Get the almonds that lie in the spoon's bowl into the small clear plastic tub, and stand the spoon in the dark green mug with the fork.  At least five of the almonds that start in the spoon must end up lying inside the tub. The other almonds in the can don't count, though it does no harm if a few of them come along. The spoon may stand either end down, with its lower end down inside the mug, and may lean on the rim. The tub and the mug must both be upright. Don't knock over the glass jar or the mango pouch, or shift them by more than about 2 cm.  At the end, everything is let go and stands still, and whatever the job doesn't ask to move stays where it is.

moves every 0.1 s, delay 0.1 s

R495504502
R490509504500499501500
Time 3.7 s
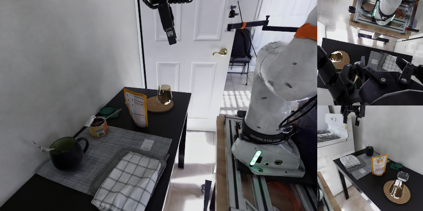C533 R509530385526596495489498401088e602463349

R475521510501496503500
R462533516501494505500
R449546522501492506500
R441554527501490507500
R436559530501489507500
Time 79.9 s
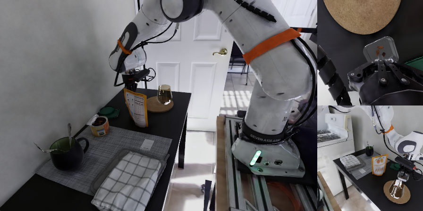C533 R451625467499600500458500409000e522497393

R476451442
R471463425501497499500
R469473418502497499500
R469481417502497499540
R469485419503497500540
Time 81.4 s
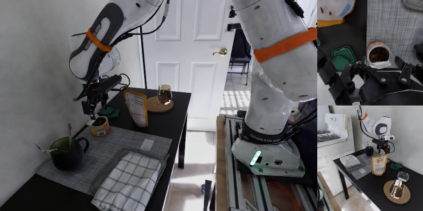C533 R424610405496600500468498405086e522484368

R493504505503501501500
R493504505503501501500
R494504504
R495503502
R496502501
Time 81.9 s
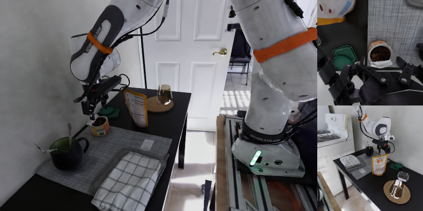C533 R423611406495600502468500405088e522485368

R497500501
R497499502
R498499501
hold
hold
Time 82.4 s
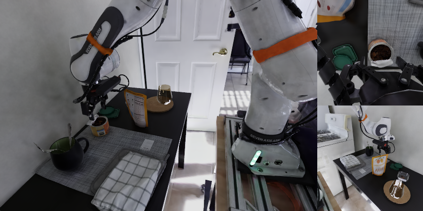C533 R422612406495600502467501406088e521486368

hold
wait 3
R501500500501500499462
R501500499503500498462
R501501499508499496464
R500502497512499494474
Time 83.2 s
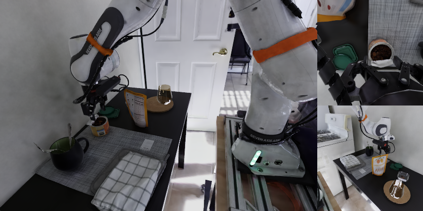C533 R422612406496600504468502405071e521486367

R500503496517498492483
R499503496521497491493
R498503497523497490500
R498503498524497490500
R498502501523497491500
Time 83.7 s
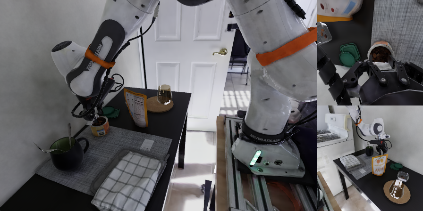C533 R422613404505596526473526407050e518488360

R497501503521497493500
R498500505517498495500
R498499505512499496500
R499497506508500498500
R499496506505500499500
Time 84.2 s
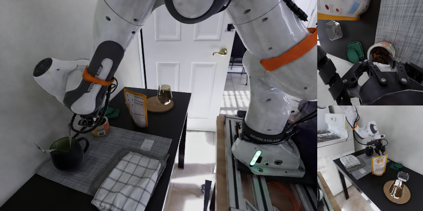C533 R422615403511588546479547414050e514493350

R500497505503500499500
R501497504
R501497502
R501497501
R501498499
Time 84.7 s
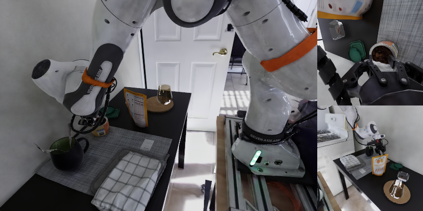C533 R422614404512587549479550416050e513494349

hold
hold
hold
hold
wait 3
R500501500498500500465
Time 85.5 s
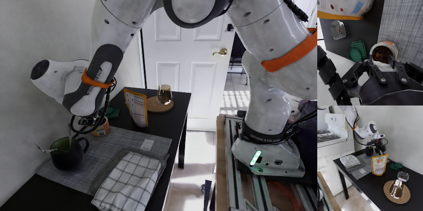C533 R422613404512586549480551416050e513494349

R500502500497500501465
R501504501493499502467
R501506502489498502477
R500508503484496503487
R501509503480495504500
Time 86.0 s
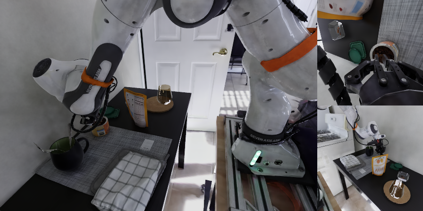C533 R422615405512588546479547414017e513494351

R501508502479495505500
R502505500479495506500
R502503497483495505500
R502502495487496504500
R502502493490497504500
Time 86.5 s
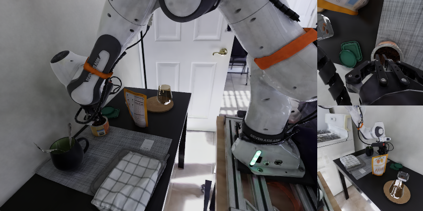C533 R422620409507596527480528406015e513494360

R502501492492497503500
R502502493493497503500
R501502494493498503500
R501500495494498503500
R501499496495498503500
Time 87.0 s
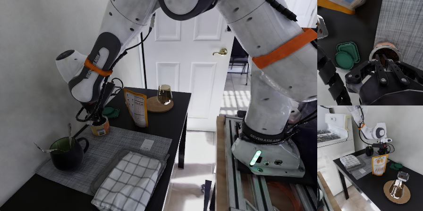C533 R422621409506598521480522404015e513494363

R500498496496498503500
R500498495497498503500
R500498495497498503500
R500498495497498503500
R502497496497498502500
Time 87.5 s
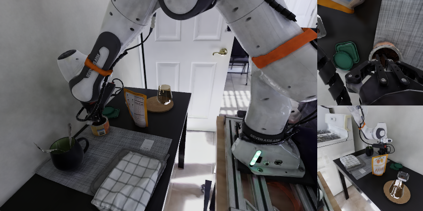C533 R422622408505598519481520404015e514494364

R503496497
R503495498
R502496498
R501498498
hold
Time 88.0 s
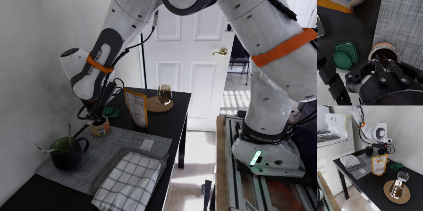C533 R422621408503599517482517403015e515492365

hold
R499502501
R499502501
R498501501
R498501501
R498501501
R498501502
R498501501
R498501501
R498501501
R498501501
R498501501
R498501501
R498502503
R498502505
R498503506
R499503506
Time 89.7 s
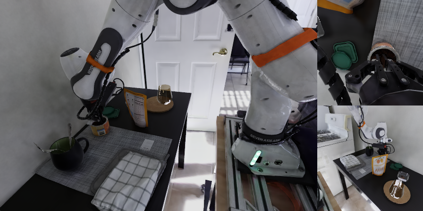C533 R422621407503599517482517403015e515492365

R499503506
R499503504
R499503504
R499503503
R499503503
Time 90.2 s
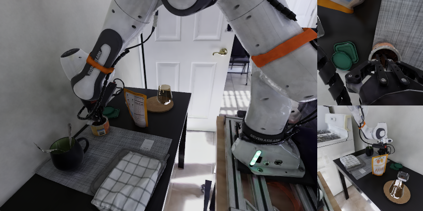C533 R422622408503599517482517403015e515493366

R499503503
R499503503
R499503503
R499502502
R500500500
